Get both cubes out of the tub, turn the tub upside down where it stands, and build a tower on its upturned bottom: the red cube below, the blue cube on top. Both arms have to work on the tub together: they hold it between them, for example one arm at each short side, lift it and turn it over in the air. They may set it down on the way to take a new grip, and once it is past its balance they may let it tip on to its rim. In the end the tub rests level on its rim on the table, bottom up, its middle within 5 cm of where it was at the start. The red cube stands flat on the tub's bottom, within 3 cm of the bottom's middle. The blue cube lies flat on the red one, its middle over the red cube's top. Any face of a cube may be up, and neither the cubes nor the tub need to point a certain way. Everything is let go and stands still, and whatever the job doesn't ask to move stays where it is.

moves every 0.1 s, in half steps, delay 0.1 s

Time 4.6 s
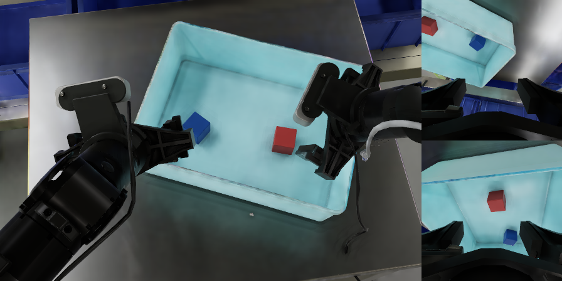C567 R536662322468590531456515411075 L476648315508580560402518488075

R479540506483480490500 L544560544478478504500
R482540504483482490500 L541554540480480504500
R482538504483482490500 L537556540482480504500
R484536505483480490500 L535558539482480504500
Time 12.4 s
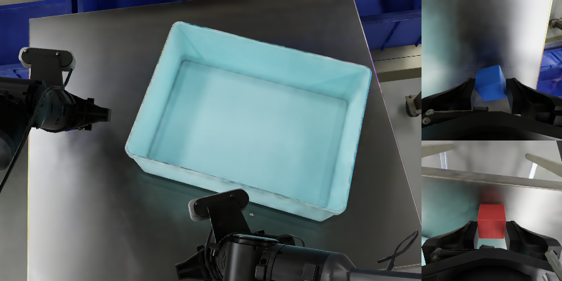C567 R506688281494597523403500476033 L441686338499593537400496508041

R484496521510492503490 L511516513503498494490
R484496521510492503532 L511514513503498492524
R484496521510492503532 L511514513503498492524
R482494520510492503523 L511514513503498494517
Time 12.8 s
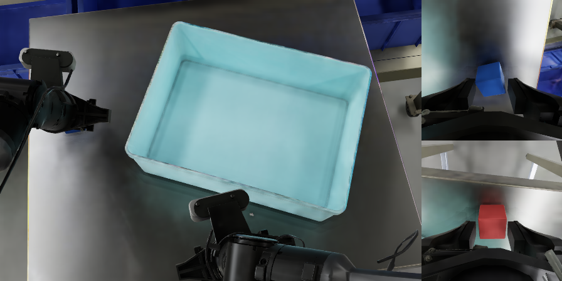C567 R506688281495597523403500475051 L441687338500593537400497508054

R482490518510492505500 L509512511
R485490513508494505500 L507508509
R487490509504496504500 L506502505
R491492505 L504500502
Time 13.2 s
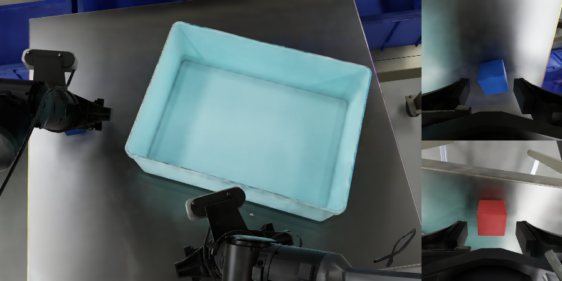C567 R505689283493596526404501473065 L441689340501593537400498507064

R494494501
R496496500
hold
hold
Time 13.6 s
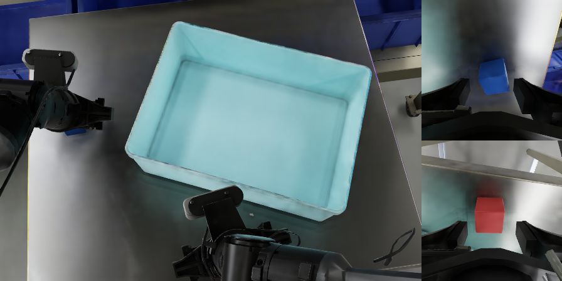C567 R504688283492596527404500472065 L442689340501593537400499507064

R508474497498502496500 L503484492496500500500
R519448494499502492500 L505470484492500499500
R525410494498506498500 L505442484492500499500
R530382497495512506500 L507416489
R542374506497518516500 L518402500502504496500
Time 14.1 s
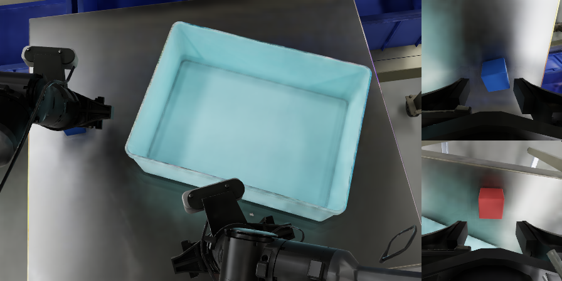C567 R505679284493596527404501473065 L442685339501594534400499507064

R555378515498522522500 L531400507507506495500
R575402537500524522500 L545408510507508495500
R587420554500524520500 L555414509507512495500
R583450560501522512500 L554428507505510494500
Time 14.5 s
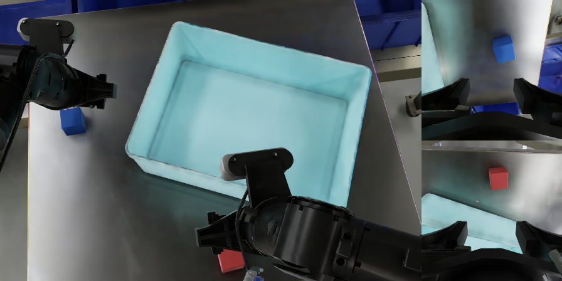C567 R513659288484594529402488484065 L448671341505593537400501510064

R577478557500518504500 L550442507505508494500
R569494555500516500500 L546452506503508494500
R545502536498510498500 L532470503500506496500
R543506536498512498500 L534476503500506496500
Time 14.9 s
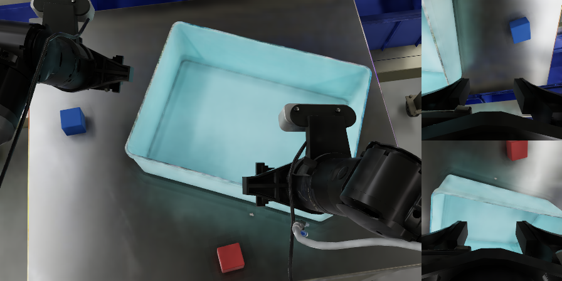C567 R525653298484593533401484495065 L456661343510591540401504515064

R548508545496514498500 L542476504500506496500
R559508556496516500500 L550470507502506496500
R541508540496512500500 L538476503
R539506540496512502500 L540480504502506496500
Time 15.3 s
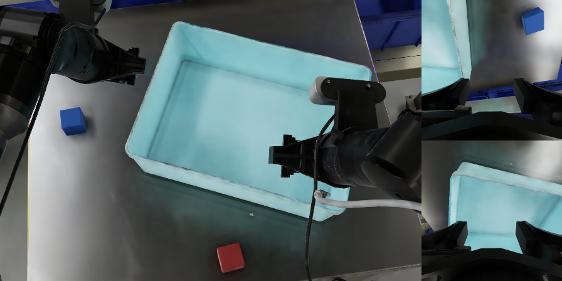C567 R534653306488594533401486503065 L462658345512591541402505519064

R544506548496514502500 L544482506502506496500
R553506559496518502500 L554478507502508496500
R534508543496514502500 L540482504502506498500
R534510541496514502500 L538490503500506498500
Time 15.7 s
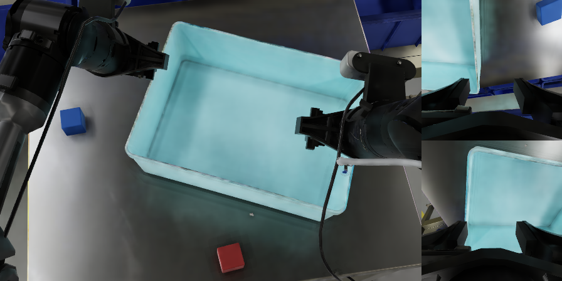C567 R543653313491594533402487511065 L470656346515590541403506523064

R536512544494516503500 L537496507500506498500
R538512546494516503500 L537498509500506498500
R532512541494514503500 L533498507500506498500
R522510528496510504500 L526494502
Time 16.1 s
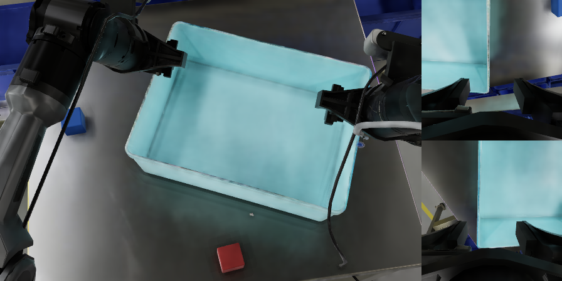C567 R550654320494594533403487520065 L476657348517590540404506526064

R512516521494508503500 L516496503
R506522517492506501500 L508498503
R503524516492504501500 L504500504
R501522512492504501500 L504498504500500500500
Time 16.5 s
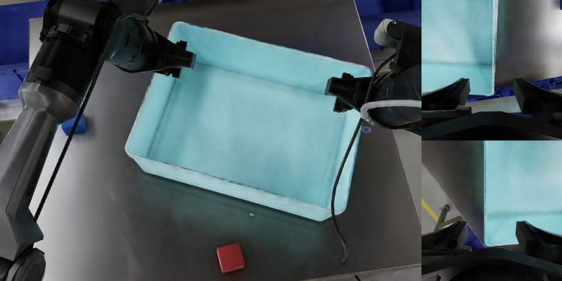C567 R553656324496595530404488524065 L478659349517590539404507527064

R501520512494504501500 L503500506
R499518510494504501500 L503498506
R499518510494504501500 L502496504
R499516510494504503500 L502492504
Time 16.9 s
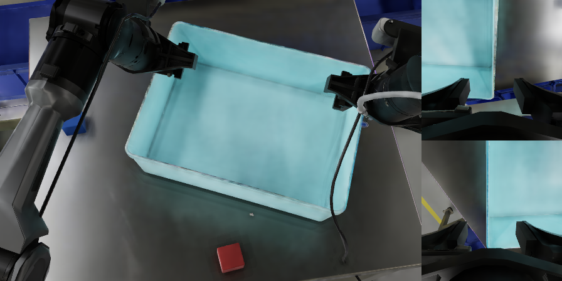C567 R554658325498596528404490526065 L478662350517591538404507527064

R499512506496504504500 L502488502
R498508504 L502486502
R496506502 L502484502
R494504501 L502484502
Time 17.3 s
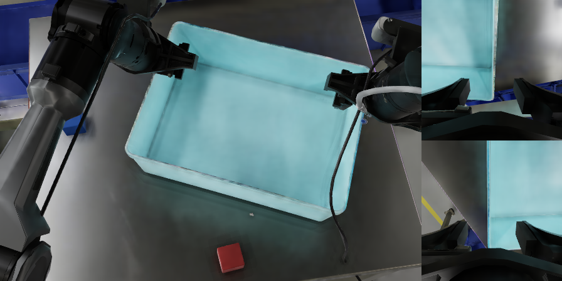C567 R555659326498596527404491527065 L479662350517591538404507527064

R494504501 L502484500
R494506501 L500486500
R496504502 L502486500
L500488502
L500488500
L500488500
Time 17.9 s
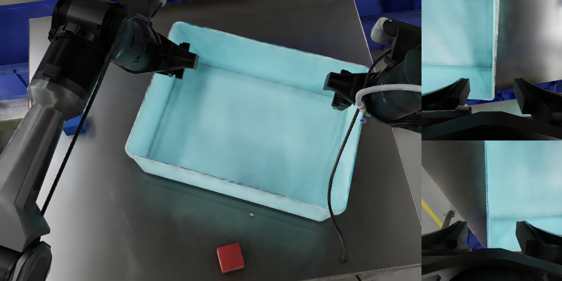C567 R554660326497597525404490528065 L479662350517591538404507527064

L500492500
L500496500
hold
hold
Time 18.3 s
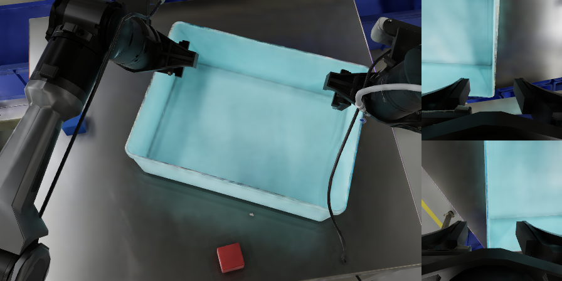C567 R554660326497597525404490528065 L479661350517590539404507527064

hold
R499518512500500500486 L503520508496502500487
R500538526500500500486 L508540517494502501487
R503554528498500498493 L508558523492502501493
R508564523494500497500 L508576521488502503500
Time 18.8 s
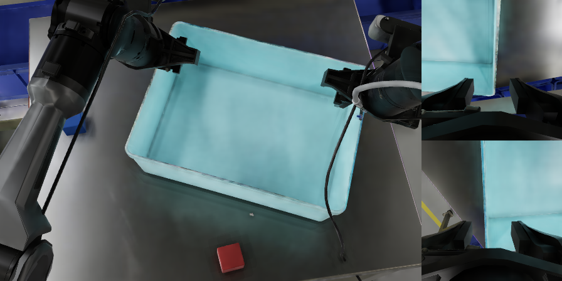C567 R554663329497596526405489528052 L480662352518590539404507527051

R509558511492500497500 L505570516488502503500
R510550505492500497500 L503558514492502503500
R506530497494500497487 L499536508494502503487
R505516492496500498487 L498520504496502502487
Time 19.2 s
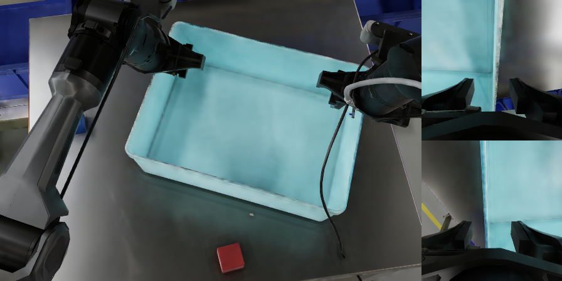C567 R555671332498597523405491529048 L481671354517592535404507527048

R505508490498498498460 L498510504498502502460
R507506491498500498461 L496510502498502500461
R506486497504498496476 L495486506506500499476
R502462504514496495494 L503462508515498493494
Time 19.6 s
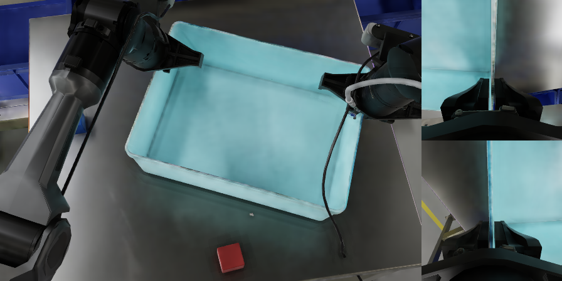C567 R556673332499597523404493529006 L480672356517592535404507527006

R496436518525492494494 L497434512527492490494
R493410530535488493494 L491404515537486487494
R486396547543480494494 L479388514545480486494
R479392558547476494494 L471384513549476486494
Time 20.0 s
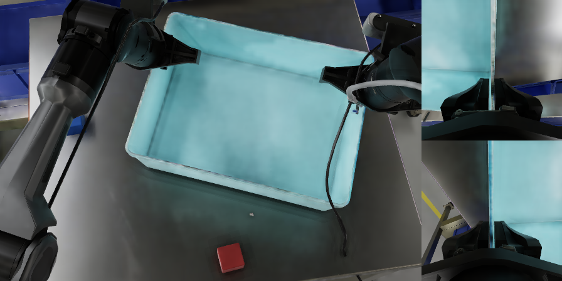C567 R556666336501595533403493524006 L479665356518587545403507524006

R474396566549472494494 L469394513550474484494
R471400570551470497494 L469400513552476485494
R469404573553470497494 L472404516552478485494
R465404575554470499494 L474406518554482485494
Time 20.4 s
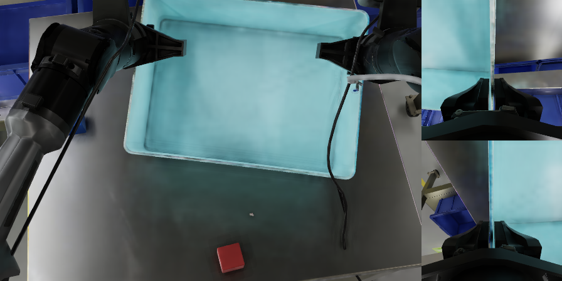C567 R553654346497586552401492508006 L473653355514575565401507513006

R463404577558470501494 L482408518556490483494
R459404577560470502494 L490412519556496481494
R459408571560474506494 L492416523556506481493
R456412564559478510494 L494422526556514481493
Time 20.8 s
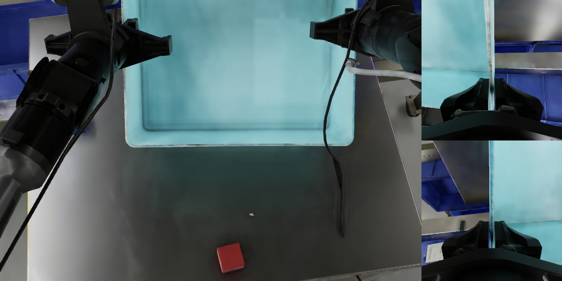C567 R548646357489572569401492492006 L468645356512558581401511507007

R461422551553482511494 L489430527551514487493
R470426543549484511494 L490434525549512494492
R472422540549484511493 L489432527548506500491
R476418538551484511493 L487428529548500502491
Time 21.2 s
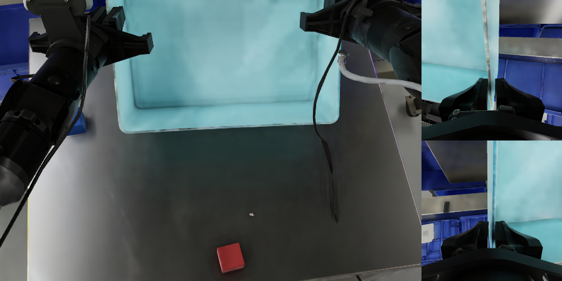C567 R543643363480559578402490483007 L464642359518542589402516512009

R480412538557486511493 L481428530551490509490
R483406537563486512493 L471432533555480513490
R483410533561488510493 L469438533555474511490
R488422521550494507493 L473454528541480508490
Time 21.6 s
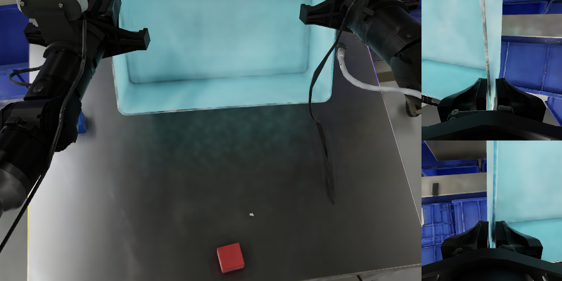C567 R542639370474542587403488477008 L464636362516525596402512514010

R495426516550502503493 L469458527541480508490
R493430513556512501493 L467460527548480506490
R495428516564518502493 L465460527558480503490
R491442509566518502493 L472474522558484499491
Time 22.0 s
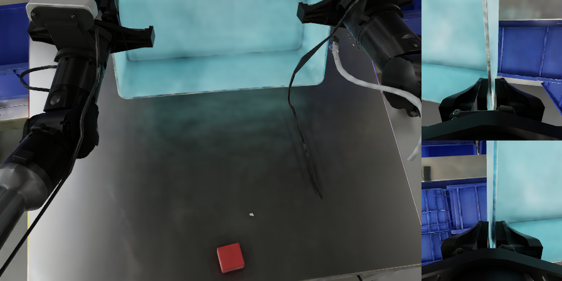C567 R541639374474526593404491475008 L462635365508509599400504508008

R491454505564516504493 L479484514559488495492
R490480497550510503493 L485506509547492496493
R491498493540506502493 L490524503534496497493
R493486489530504503494 L492508499526498498493
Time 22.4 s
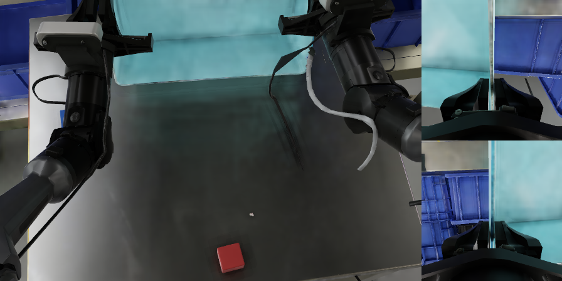C567 R538644376480508598402496481007 L459642368502491600400502502007

R493486489522500500494 L494506499520500498493
R493506491512498499494 L496520502510500501494
R495502491508498501494 L498516502508500501494
R495500489506498501494 L498512502
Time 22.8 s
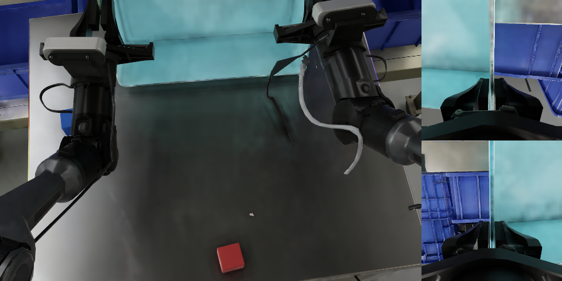C567 R538646376482501598402498482006 L458646369501485599400503501006

R495500489 L498510502
R495500489 L498510502
R495504489500498500527 L498514502500502502526
R495508489498496498527 L498518504498502502526
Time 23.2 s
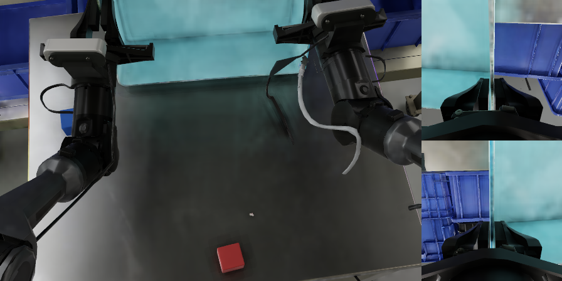C567 R538647376482500598402499482010 L458646369501485599400503501010

R493510487488494495519 L502524500486502505518
R493486485486494497500 L503524494475504508500
R494472473480492498500 L506520480463506507500
R497458464476490498500 L505506466457506506500
